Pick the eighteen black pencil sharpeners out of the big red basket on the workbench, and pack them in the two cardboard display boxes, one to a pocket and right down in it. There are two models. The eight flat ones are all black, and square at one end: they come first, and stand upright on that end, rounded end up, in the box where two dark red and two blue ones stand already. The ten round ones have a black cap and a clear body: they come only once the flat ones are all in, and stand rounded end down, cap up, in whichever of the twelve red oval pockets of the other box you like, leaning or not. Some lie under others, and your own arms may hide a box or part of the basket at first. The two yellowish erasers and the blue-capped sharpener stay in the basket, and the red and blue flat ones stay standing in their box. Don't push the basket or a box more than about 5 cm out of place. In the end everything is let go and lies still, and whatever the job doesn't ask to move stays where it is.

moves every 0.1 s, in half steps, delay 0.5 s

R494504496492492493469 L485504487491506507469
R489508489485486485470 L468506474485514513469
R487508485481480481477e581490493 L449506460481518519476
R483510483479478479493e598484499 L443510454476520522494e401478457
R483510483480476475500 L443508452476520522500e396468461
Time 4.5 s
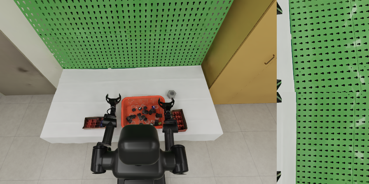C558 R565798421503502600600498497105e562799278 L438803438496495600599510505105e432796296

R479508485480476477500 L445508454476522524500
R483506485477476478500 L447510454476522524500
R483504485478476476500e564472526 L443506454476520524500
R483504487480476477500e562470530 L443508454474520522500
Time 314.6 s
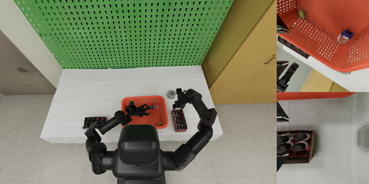C558 R592815394502600504600498502054e610731327 L529804385580556522537425556052e415777320

hold
hold
hold
hold
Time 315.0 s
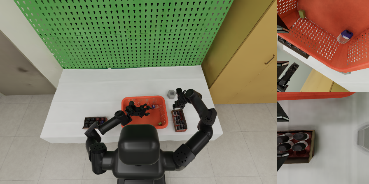C558 R592815394502600504600498502054e610731327 L529804385580556522537425556052e415777320

hold
hold
hold
hold
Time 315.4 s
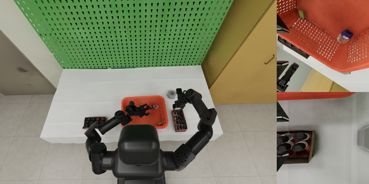C558 R592815394502600504600498502054e610731327 L529804385580556522537425556052e415777320

done
